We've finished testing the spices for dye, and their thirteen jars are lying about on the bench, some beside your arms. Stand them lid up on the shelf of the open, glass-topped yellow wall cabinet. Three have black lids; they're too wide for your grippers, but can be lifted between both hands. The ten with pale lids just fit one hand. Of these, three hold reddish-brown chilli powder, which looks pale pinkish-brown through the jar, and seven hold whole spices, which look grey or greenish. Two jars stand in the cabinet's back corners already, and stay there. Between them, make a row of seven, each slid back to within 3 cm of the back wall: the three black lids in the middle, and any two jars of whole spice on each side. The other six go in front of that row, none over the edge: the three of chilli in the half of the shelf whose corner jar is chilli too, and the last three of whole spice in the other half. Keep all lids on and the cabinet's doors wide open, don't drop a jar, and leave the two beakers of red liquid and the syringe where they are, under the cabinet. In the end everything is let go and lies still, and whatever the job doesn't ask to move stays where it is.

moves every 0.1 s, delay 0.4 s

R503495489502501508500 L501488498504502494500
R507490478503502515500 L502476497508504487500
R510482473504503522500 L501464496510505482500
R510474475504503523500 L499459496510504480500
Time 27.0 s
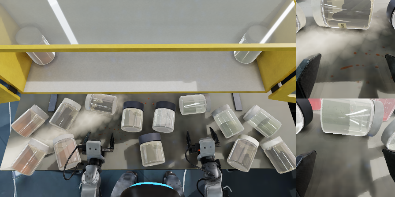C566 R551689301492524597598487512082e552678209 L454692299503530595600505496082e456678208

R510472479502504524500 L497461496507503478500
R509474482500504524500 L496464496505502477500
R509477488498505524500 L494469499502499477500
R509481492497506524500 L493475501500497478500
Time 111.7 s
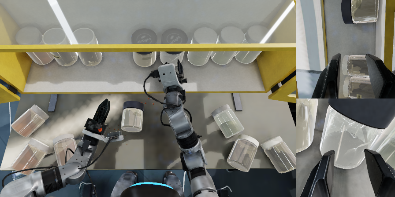C566 R522641348505511599594466499028e538656269 L470640311538478590496597525038e421631243

R483507483490478495500 L504523504478503498500
R482506482490478495500 L504522504478503498500
R481506480490478495500 L502521504478503498500
R483506479489478495500 L502520503478503497500
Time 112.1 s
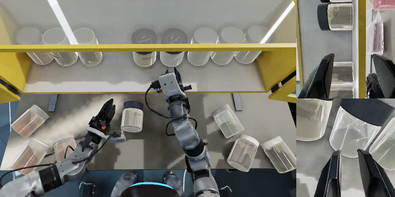C566 R520640339492515599592462513018e542657268 L473648313542502591497600499048e422630243

R483507477489478495500 L502519502478503496500
R484508476488478495500 L502517501478503496500
R483510474488478495500 L501516501478503496500
R485511474488480495500 L500515500478503496500
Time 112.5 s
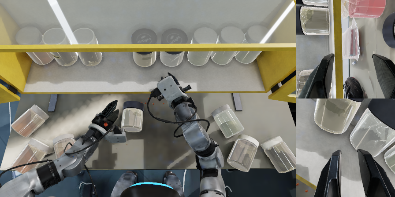C566 R514640333469526591582458540018e550653268 L475657313546525585497596473048e422629244

R485514474488480495500 L499513500478502496500
R485516474487480495500 L498511500478502496500
R487521476486481495500 L498510499479502495500
R488525478486482495500e510490497 L497509499479502495500
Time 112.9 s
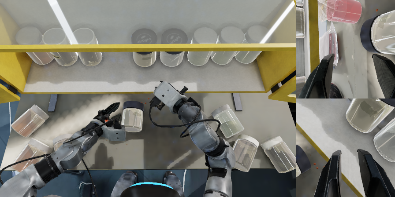C566 R509642325450540577565459564018e556647268 L476664313551546573496586449048e422629245

R488531482485482495500e507493498 L496507499479502495500
R489534484485483495500 L496506499479502495500
R490537488486484495500 L496506498480502495500e504510511
R494534493488488495500 L496504499483501495500e504509510
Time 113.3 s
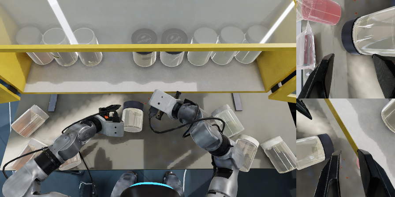C566 R503650315437556554541465584018e559643268 L475670312554565554495567426048e424631249

R496528497491491497500 L496500500487500495500
R497516499494495499500 L496495502493499496500
R498512500495496500500 L499495502495500496500
R498512500495497500500 L500495501495500496500
